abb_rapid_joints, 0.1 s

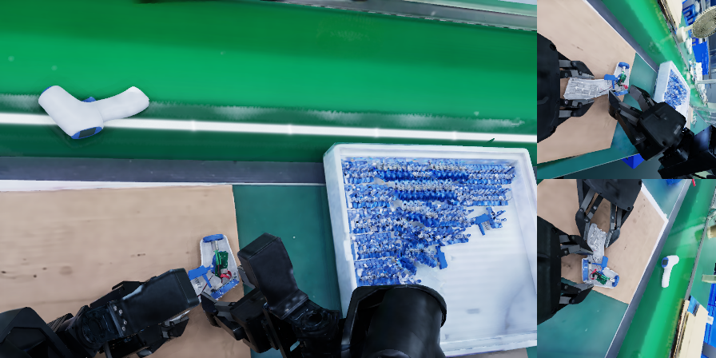R joints 11 -18 31 -135 -41 79 -35, 276 -30 41, 47 29 -83, 52 -85 0, 59. L joints 13 41 -36 -130 3 44 -30, 259 48 22, 24 -67 -70, -94 -34 1, 42. Camera 163 196 856, 30 -33 -89, -10 -94 32
T_ROB_R: MoveAbsJ [10.9,-17.8,30.8,-135.2,-41.1,79.2,-35.1], vmax, fine, tool0;
T_ROB_R: g_MoveTo 58.6;
T_ROB_L: MoveAbsJ [12.7,41.2,-35.5,-130.0,2.5,43.6,-29.8], vmax, fine, tool0;
T_ROB_L: g_MoveTo 42.1;

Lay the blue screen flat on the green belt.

T_ROB_R: MoveAbsJ [9.9,-18.2,31.7,-133.7,-40.5,78.2,-34.6], vmax, fine, tool0;
T_ROB_R: g_MoveTo 53.8;
T_ROB_L: g_MoveTo 0.0;
